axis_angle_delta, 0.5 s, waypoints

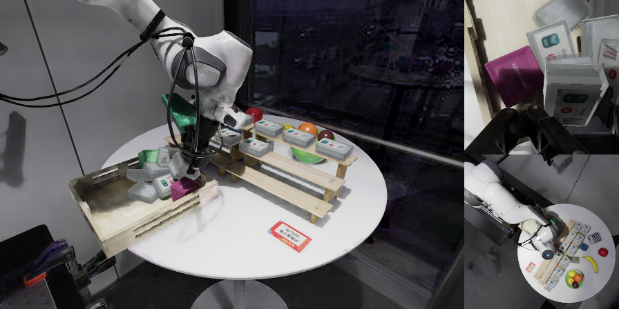R 527 40 85, -27 32 -91, 28 93 24, 52. Camera 200 -490 453, 60 64 -49, 73 -69 -1

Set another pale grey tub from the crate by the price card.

position: -0.1 -0.1 9.7; rotation: -0.92 -0.39 -0.08 0.4; gripper: 1.2
